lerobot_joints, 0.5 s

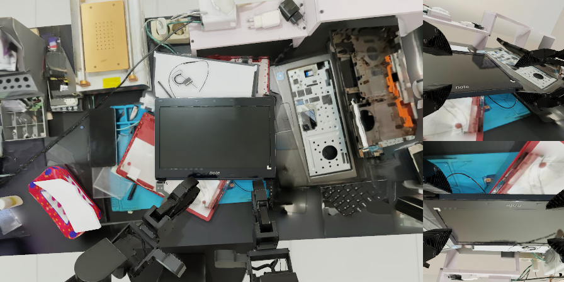R joints 47 -32 32 -105 63 32 -21, 160 -225 78, 83 4 -55, 55 2 84, 51. L joints 22 24 -49 -86 -71 2 22, 174 -57 86, 66 -68 -32, -47 -4 -88, 41. Camera 230 -105 1070, 6 0 -100, -3 -100 0
{"right_j1.pos": 47.1, "right_j2.pos": -32.0, "right_j3.pos": 32.0, "right_j4.pos": -105.1, "right_j5.pos": 63.0, "right_j6.pos": 32.3, "right_j7.pos": -21.5, "right_grip.pos": 48, "left_j1.pos": 22.2, "left_j2.pos": 23.6, "left_j3.pos": -49.5, "left_j4.pos": -85.9, "left_j5.pos": -70.7, "left_j6.pos": 2.2, "left_j7.pos": 22.5, "left_grip.pos": 39}

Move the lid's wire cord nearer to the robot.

{"right_j1.pos": 40.2, "right_j2.pos": -27.6, "right_j3.pos": 33.8, "right_j4.pos": -96.7, "right_j5.pos": 62.3, "right_j6.pos": 30.3, "right_j7.pos": -22.0, "right_grip.pos": 36, "left_j1.pos": 21.9, "left_j2.pos": 23.6, "left_j3.pos": -49.6, "left_j4.pos": -85.3, "left_j5.pos": -70.7, "left_j6.pos": 2.0, "left_j7.pos": 22.7, "left_grip.pos": 38}
